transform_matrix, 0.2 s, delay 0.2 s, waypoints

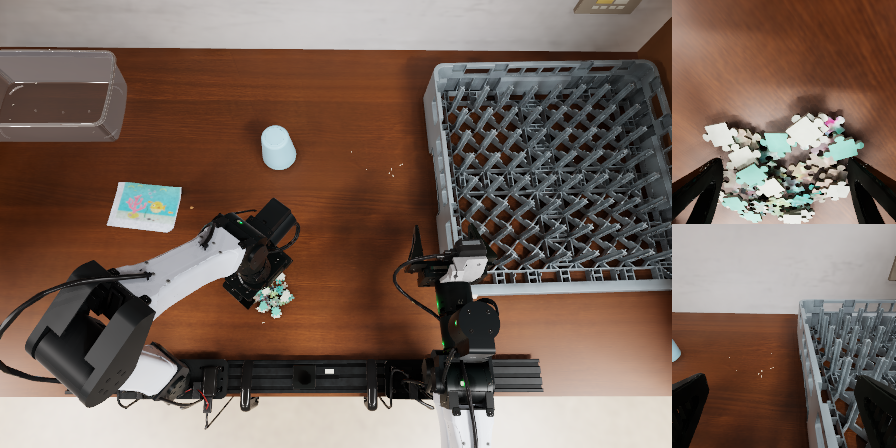R 246 -240 176, 99 5 -9, 5 -100 -2, 94. L 185 92 17, -10 -2 -99, 76 -64 -6, 79. Camera 32 -45 885, 30 -1 -95, 0 -100 1
right matrix: 0.090 0.048 0.995 0.246 -0.011 -0.999 0.049 -0.240 0.996 -0.015 -0.090 0.176; gripper: 0.094
left matrix: 0.638 0.763 -0.103 0.185 0.765 -0.643 -0.025 0.092 -0.085 -0.063 -0.994 0.017; gripper: 0.079

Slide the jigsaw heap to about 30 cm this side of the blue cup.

right matrix: 0.090 0.048 0.995 0.246 -0.011 -0.999 0.049 -0.240 0.996 -0.016 -0.090 0.176
left matrix: 0.628 0.774 -0.085 0.186 0.774 -0.632 -0.038 0.089 -0.083 -0.042 -0.996 0.016; gripper: 0.077
